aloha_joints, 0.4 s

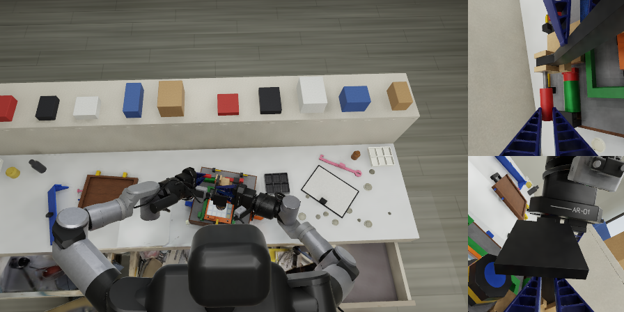R joints -24 -33 37 -77 -142 40 98, 409 12 147, 33 94 -7, 52 -12 84, 16. L joints -65 63 -86 -100 16 10 94, 473 69 132, 49 -63 -60, -68 15 -71, 14. Camera -1 -26 1341, 42 -2 -91, -4 -100 1
[-1.141, 1.095, -1.508, -1.749, 0.287, 0.182, 1.636, 0.14, -0.421, -0.582, 0.644, -1.344, -2.473, 0.693, 1.709, 0.15]

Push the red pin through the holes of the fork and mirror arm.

[-1.139, 1.084, -1.499, -1.759, 0.285, 0.202, 1.632, 0.10, -0.421, -0.582, 0.644, -1.343, -2.473, 0.692, 1.709, 0.13]
